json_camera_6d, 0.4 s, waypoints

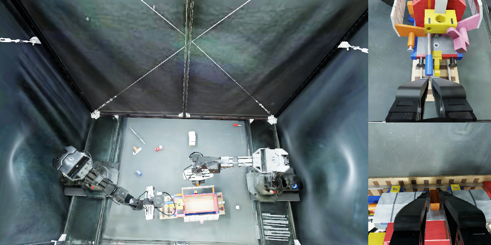R 72 334 1115, 0 65 76, 100 -6 5, 11. L -108 423 1078, 66 31 69, 7 89 -46, 0. Camera 1235, 2 -45 -89
{"right": {"position": [0.072, 0.334, 1.115], "rotation": [-0.077, -0.756, 0.650, 0.997, -0.058, 0.051], "gripper": 0.011}, "left": {"position": [-0.108, 0.423, 1.078], "rotation": [0.753, -0.347, -0.560, 0.066, 0.886, -0.459], "gripper": 0.000}}

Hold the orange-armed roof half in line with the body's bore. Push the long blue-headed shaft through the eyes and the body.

{"right": {"position": [0.072, 0.334, 1.115], "rotation": [-0.075, -0.756, 0.650, 0.997, -0.057, 0.049], "gripper": 0.000}, "left": {"position": [-0.098, 0.421, 1.082], "rotation": [0.751, -0.356, -0.556, 0.079, 0.885, -0.460], "gripper": 0.000}}
